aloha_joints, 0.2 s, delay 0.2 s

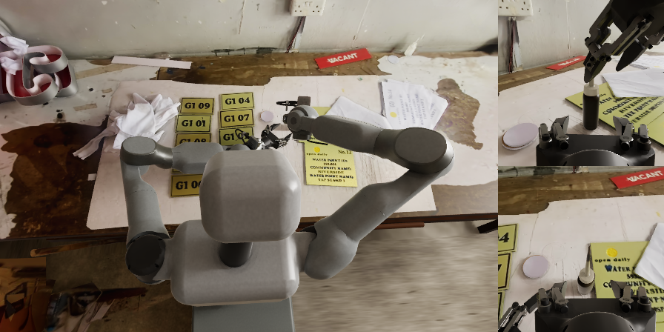R joints 82 47 -121 114 157 -9 47, 569 -260 120, 60 -11 -79, -12 -99 4, 69. L joints 159 73 -101 -95 -87 -2 -34, 562 -220 57, 66 -69 -29, -73 -69 -1, 69. Camera -139 -24 1092, 46 -3 -89, -5 -100 1
[2.778, 1.274, -1.767, -1.657, -1.519, -0.043, -0.586, 0.77, 1.436, 0.820, -2.109, 1.983, 2.739, -0.159, 0.816, 0.77]

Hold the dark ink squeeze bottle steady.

[2.786, 1.304, -1.770, -1.613, -1.520, -0.042, -0.572, 0.69, 1.414, 0.825, -2.110, 1.967, 2.731, -0.153, 0.804, 0.50]
